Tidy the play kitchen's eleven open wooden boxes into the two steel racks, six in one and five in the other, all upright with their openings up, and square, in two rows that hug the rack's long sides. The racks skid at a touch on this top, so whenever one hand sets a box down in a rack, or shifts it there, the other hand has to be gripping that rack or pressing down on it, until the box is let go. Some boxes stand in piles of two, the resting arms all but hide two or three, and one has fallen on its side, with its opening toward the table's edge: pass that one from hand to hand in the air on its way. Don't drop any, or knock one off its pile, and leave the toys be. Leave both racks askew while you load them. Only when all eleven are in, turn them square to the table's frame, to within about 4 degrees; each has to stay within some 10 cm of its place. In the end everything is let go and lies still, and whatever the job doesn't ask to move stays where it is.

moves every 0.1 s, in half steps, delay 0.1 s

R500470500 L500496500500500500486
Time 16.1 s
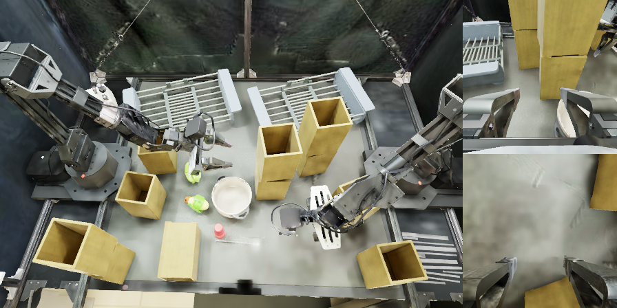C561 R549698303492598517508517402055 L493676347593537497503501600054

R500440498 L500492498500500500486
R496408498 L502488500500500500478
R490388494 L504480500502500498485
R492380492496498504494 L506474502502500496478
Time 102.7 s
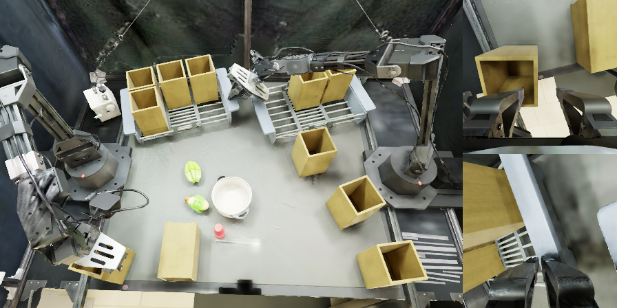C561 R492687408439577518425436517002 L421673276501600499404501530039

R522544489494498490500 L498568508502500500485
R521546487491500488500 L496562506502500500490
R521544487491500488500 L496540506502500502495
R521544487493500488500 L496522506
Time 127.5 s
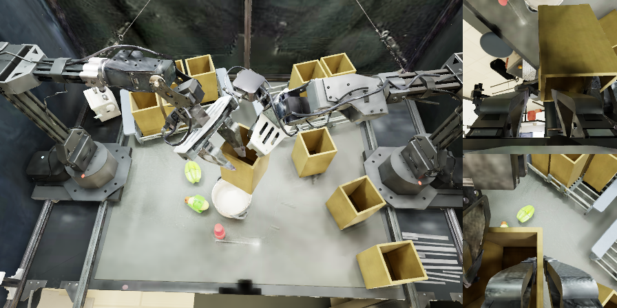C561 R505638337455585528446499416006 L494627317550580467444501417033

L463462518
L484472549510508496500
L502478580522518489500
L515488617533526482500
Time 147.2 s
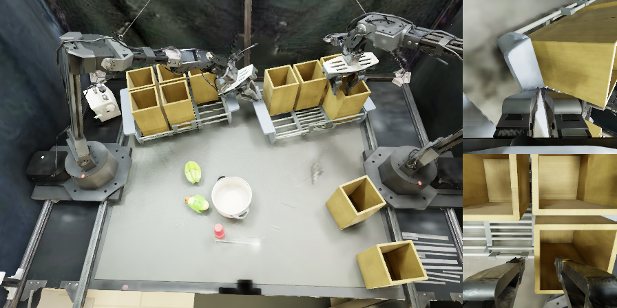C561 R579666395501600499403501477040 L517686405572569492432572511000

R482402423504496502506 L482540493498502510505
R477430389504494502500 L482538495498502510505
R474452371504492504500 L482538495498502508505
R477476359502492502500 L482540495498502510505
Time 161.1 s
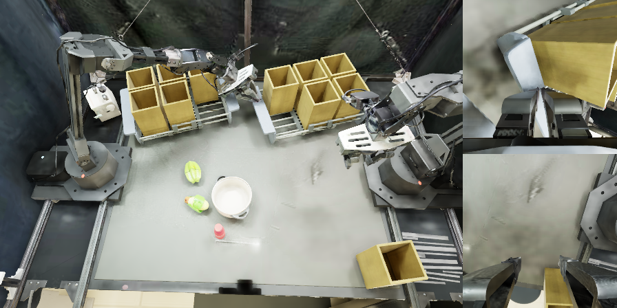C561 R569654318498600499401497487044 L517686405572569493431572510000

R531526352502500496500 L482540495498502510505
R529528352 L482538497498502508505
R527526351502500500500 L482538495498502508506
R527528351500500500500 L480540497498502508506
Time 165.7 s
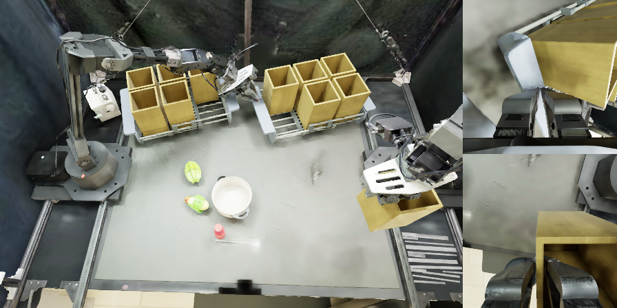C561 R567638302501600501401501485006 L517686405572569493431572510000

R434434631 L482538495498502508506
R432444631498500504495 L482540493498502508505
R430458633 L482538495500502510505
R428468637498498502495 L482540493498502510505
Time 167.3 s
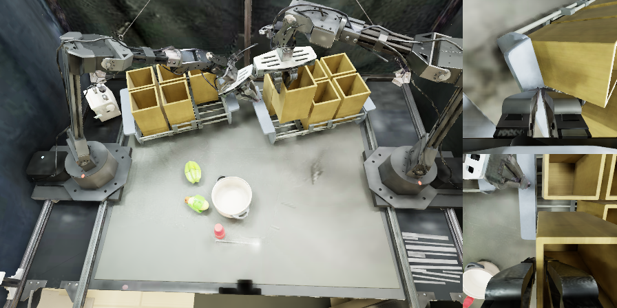C561 R529658384501600500402501478006 L517686405572569493431572511000

R505538518 L482538495498502508505
R503512512 L482538495498502508505
R500494508 L482538495498502508505
R500490508 L482538495498502508505
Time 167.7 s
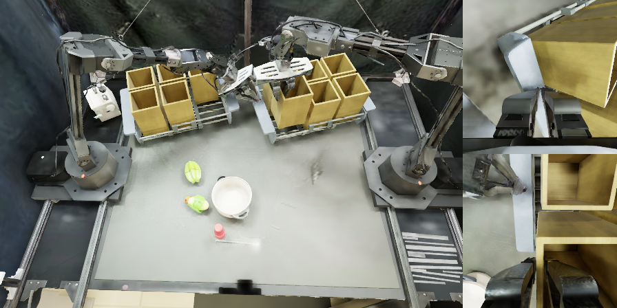C561 R529664385501600500402501478006 L517686405572569493431572511000

R500490508 L482538493498502508506
R500490508 L482538493498502510506
R500490508 L482540495498502510505
R500490504 L482538495498502510505
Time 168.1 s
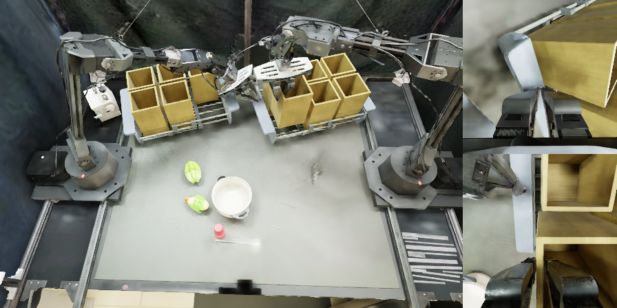C561 R530664386500600500402500478006 L517686405572569493431572510000

R498490502 L482538495498502508505
R500492502 L482538493498504508505
R500492502 L482538495498502508506
R500492500 L482538493498502510505
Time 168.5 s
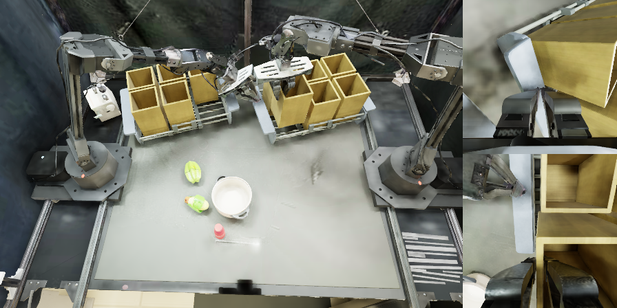C561 R530664386500600500403500478006 L517686405572569493432572511000

R500492500 L482538495498502510505
R498494500 L482538493498502510506
L480540495498502510506
L482538495498502508505
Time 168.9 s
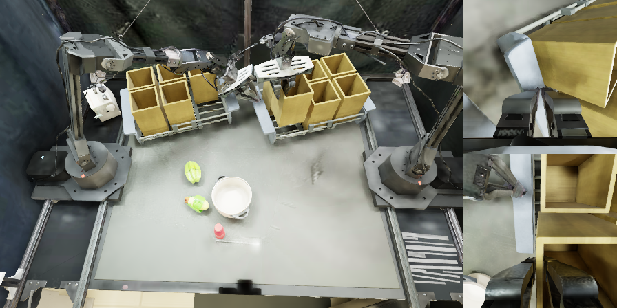C561 R530663386500600500402500478006 L517686405572569493431572510000

L482540495498502508505
L482540495498502510505
L482538495498502508505
L482538495498504508506
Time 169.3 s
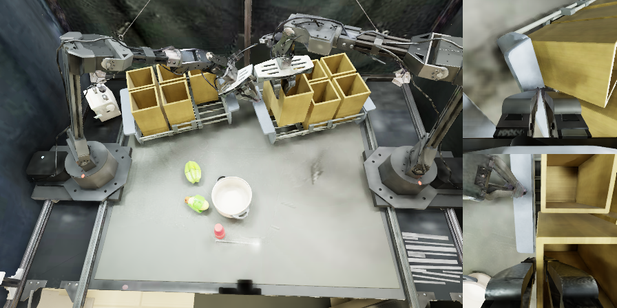C561 R530663386499600501402499478006 L517686405572569493431572510000

L482538495498502510506
L482540495498502510505
L482538495498502510505
L482538495498502508505
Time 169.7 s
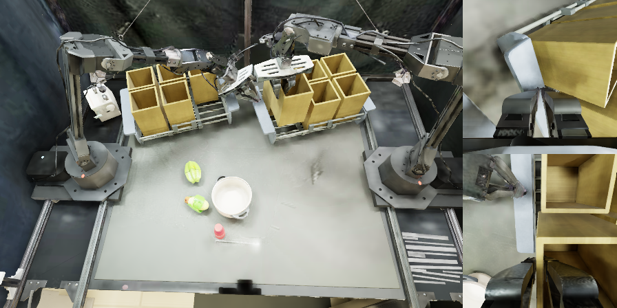C561 R530663386499600501402499478006 L517686405572569493431572510000

L482538495498502508505
R502504504500498498495 L482538495498502508506
R504506506 L482538495498502508506
R502518506 L482538495498502510505
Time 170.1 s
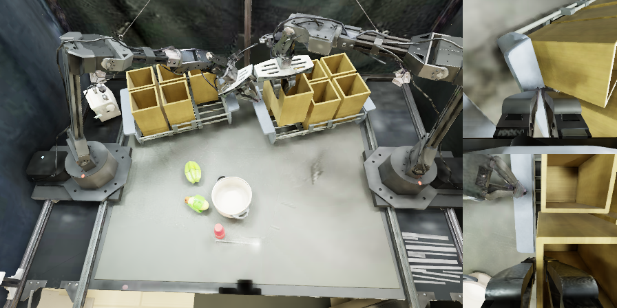C561 R530663386499600500403499477006 L517686405572569493432572511001

R502534506 L482538495498502510505
R504546504 L482538495498502510505
R508552502498500494495 L480540497498502508505
R512558501496500494495 L482538495498502508505
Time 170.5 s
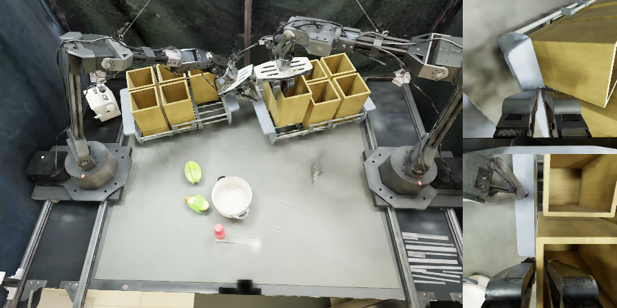C561 R529666387497600501403498477006 L517686405572569493431572510000

R512562499498500494495 L482538495500502508505
R514564497498500494495 L482540495498502510506
R514562495498500494495 L482538495498502508506
R510558498498500494495 L482538495498502508505
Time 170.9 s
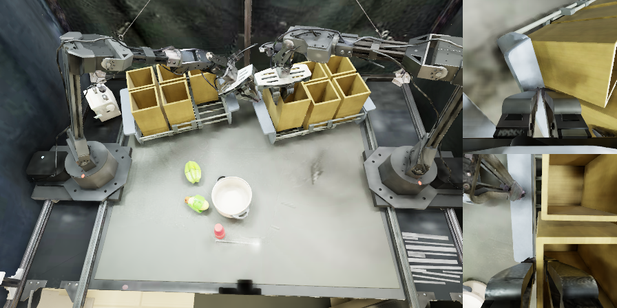C561 R530672386497600502403498477006 L517686405572569493431572510000

R508554498496500494495 L482540495498502510505
R510542498496500492495 L480540495498502510505
R510530498496500494495 L482538495498502508505
R510526498498500494495 L482538495498502510505
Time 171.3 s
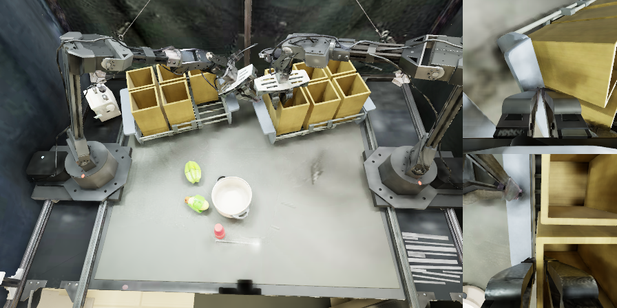C561 R530676386498600501403498477006 L517686405572569493431572510000

R510524498498500494495 L482538495498502510506
R510522498498500494495 L482538495498502510506
R510522498498500494495 L482538497500502508505
R508518498498500494495 L482538495500502508505
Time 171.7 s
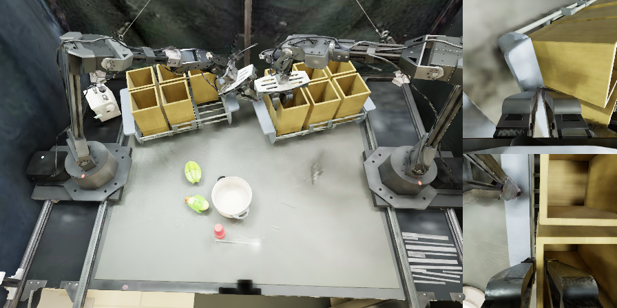C561 R530678386499600501403499477006 L517686405572569493431572510000

R504512500 L482540495498502508506
R502506500 L482538495498502508506
L482540495498502510505
L482540495498502510505
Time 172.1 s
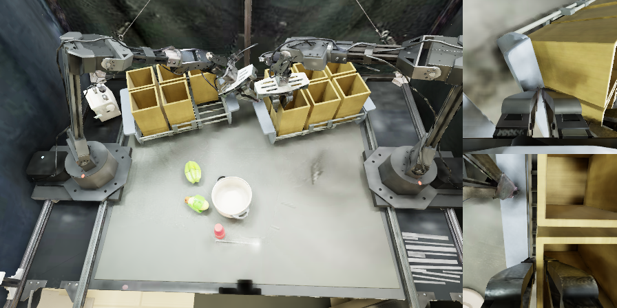C561 R531679386500600500403500477006 L517686405572569493432572510000

L482538495498502510505
R502502500 L482538495498502508505
L482538495498502508505
L482538495498504508505
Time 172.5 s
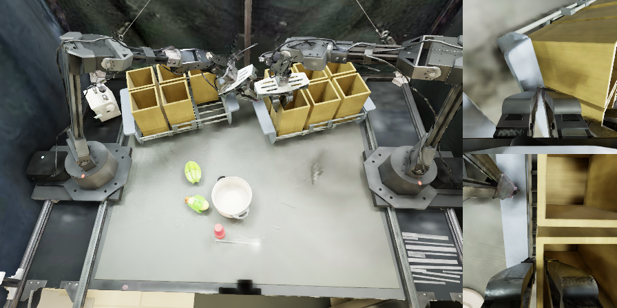C561 R531679386500600500403500477006 L517686405572569493431572510000

L482538495498502508506
L482538497498502508505
L482538495498502510505
L482538495498502510505
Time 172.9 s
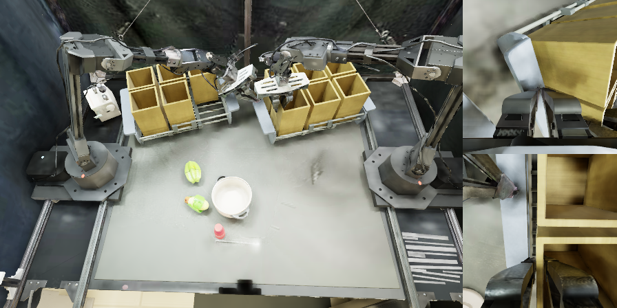C561 R531679386500600500403500477006 L517686405572569493432572510000

R500502502500500500519 L482538495498502510505
R500502500500500500519 L482538495498502508506
R500502500500500500514 L482540493498502508506
R498496500 L482538495498502508505
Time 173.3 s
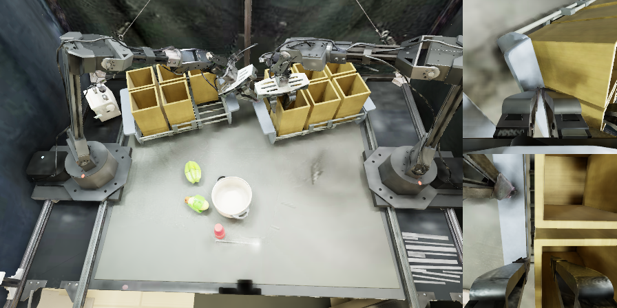C561 R531679386501600500403501477024 L517686405572569493432572510001

R498496498 L480540495498502510505
L482540493498502510505
R498498498 L482540493498502510505
R498466500 L482538495498502510505
R500438498 L482538495498502508505
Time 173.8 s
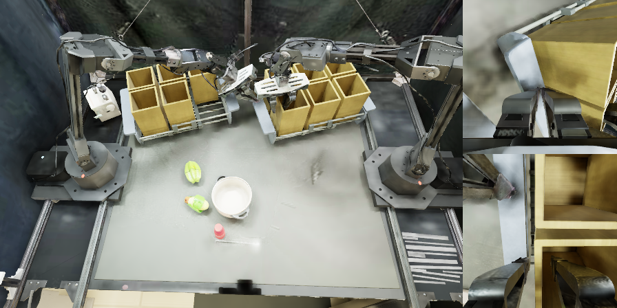C561 R531679386501600500403501477024 L517686405572569493431572510000

R496404500500500502509 L482538495500504510505
R494384502502500504509 L482538495498502510506
R496376502502498506509 L482540495498502510506
R500370502502498506505 L480540495498502508505
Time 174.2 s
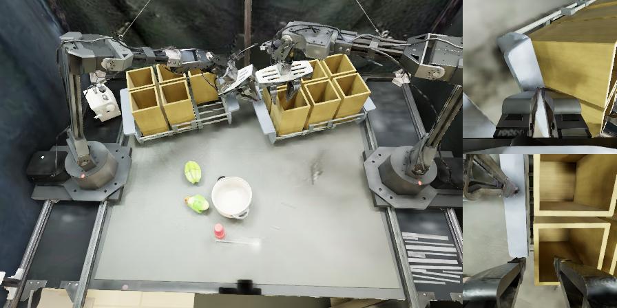C561 R532664386503600499403502477034 L517686405572569493431572510000

R512368507504492508507 L494512494498502508505
R523366511506488510505 L506484498498502508506
R553374528511478514505 L490460490500506510505
R578384538515470515500 L473434485504508506505
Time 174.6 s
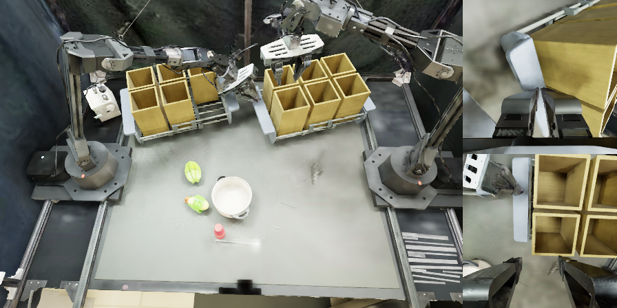C561 R536643388499600501405500469042 L516686404568573491427568509001

R603406551519462519500 L459402482514524509500
R617422557521456521500 L447384480523540515500
R623448558521456521495 L445400485527552523505
R621462556521456521495 L445416491529554527505
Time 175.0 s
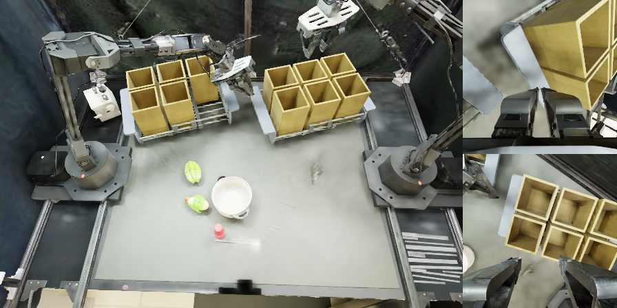C561 R555629398486598511418495443042 L508672400557581485425559530003

R610478551519458519490 L447442490531556527506
R606486549517460519493 L447456488531558527505
R600496545515460519488 L449478484529558527509
R598500545513462517491 L451492482529558525508
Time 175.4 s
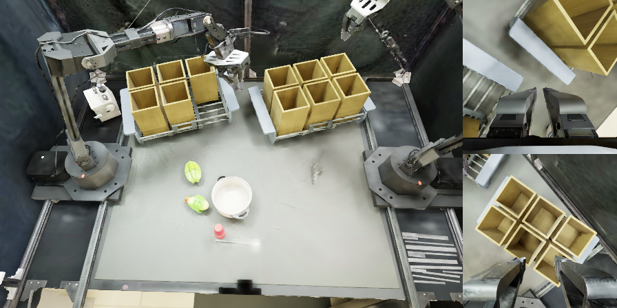C561 R576626408472595516438495421029 L499666399535592483432537563011

R592510544513464517486 L451516484529558527513
R590518542513464519490 L449532488529556527509
R586546540513466519488 L451552486529556527515
R584572540511468518493 L447572486527556529511
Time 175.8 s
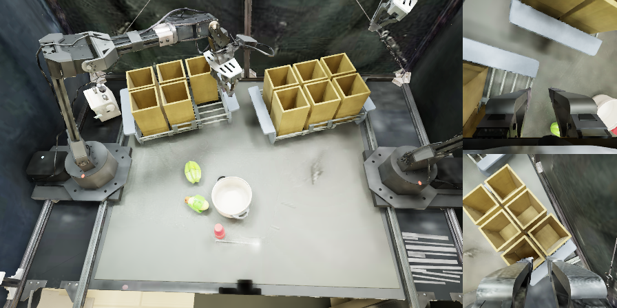C561 R594629415460590517460500408010 L490671397514599492455514588028

R558610531507478514500 L455578490523546525512
R535636522503486512500 L467580490517534519507
R508650510498494508500 L480556493509520512500
R498654504496498504500 L490530494504510506500
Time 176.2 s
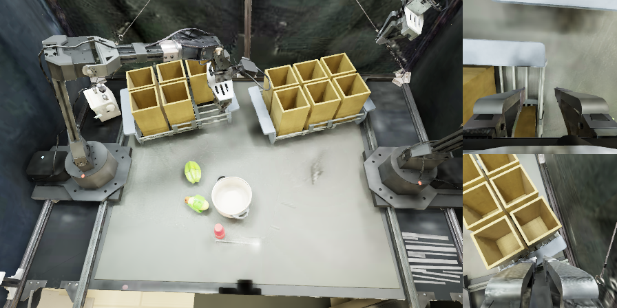C561 R603654420453587516471502404006 L485683396502600501475500597039

R496652502 L494512498
R496648500 L496510494
R496622498 L498508494
R496598498496502504500 L498508494
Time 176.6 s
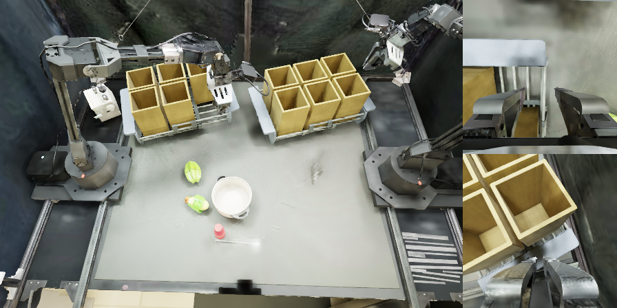C561 R603675420454587516472502404006 L484683396501600502476499597039

R496558498496502504500 L498506496
R496528498 L498504496
R498512498
R496508498
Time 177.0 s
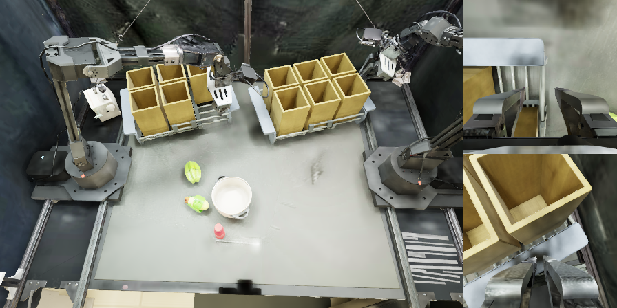C561 R602681421453587516472502404006 L484684395501600502477499597039

R496506498
R498504498
hold
hold
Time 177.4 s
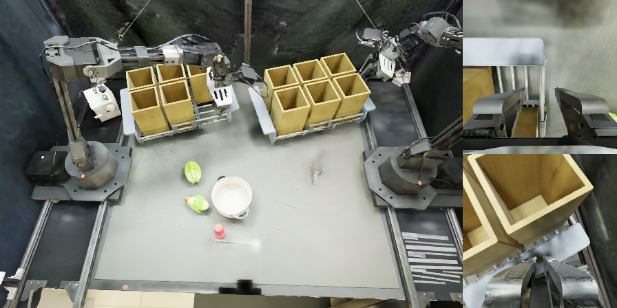C561 R602682420452587515471501404006 L484684395501600502477499597039

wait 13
R500516500 L500520502500500500496
R500532498 L500542502
R500532500 L500558502500498502493
R498532498 L500560502500498500495
